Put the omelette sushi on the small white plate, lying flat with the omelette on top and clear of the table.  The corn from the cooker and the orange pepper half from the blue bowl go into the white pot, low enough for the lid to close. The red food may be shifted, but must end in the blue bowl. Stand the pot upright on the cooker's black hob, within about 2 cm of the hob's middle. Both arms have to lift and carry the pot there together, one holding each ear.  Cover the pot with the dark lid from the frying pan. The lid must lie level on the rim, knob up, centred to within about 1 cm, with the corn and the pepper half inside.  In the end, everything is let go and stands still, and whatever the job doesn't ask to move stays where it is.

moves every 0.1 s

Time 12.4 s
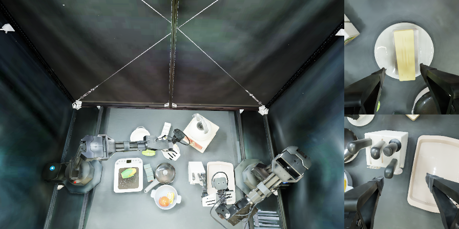C565 R555772279483575563598507518063 L505799328510599514571502430051

L478456484501507500509
L470470477501508502509
L468481475501509503505
L467484475501509504500
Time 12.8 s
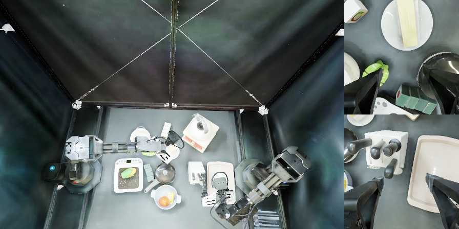C565 R555772279483575563598507518063 L495791322508599514566505425059

L466484477501509504500
L466485478501509504500
L467485477501509503500
L466487477501508504500
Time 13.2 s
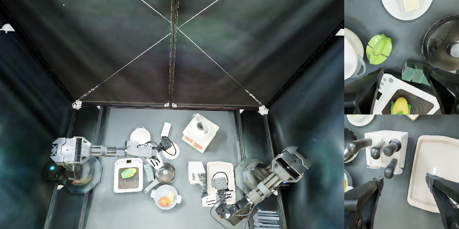C565 R555772279483575563598507518063 L482787315503599513558509419059

L466488477501509504500
L465488477500509504500
L465488478500509504500
L465488478500509504500
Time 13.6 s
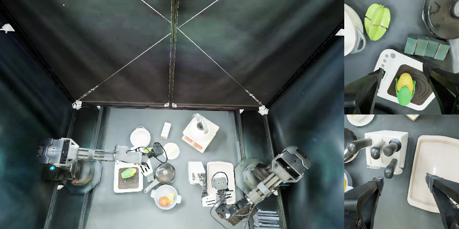C565 R555772279483575563598507518063 L470783307500599513550512414059

L465491477500509505500
L467493478500508505500
L470494480500507504500
L481496487500505503500
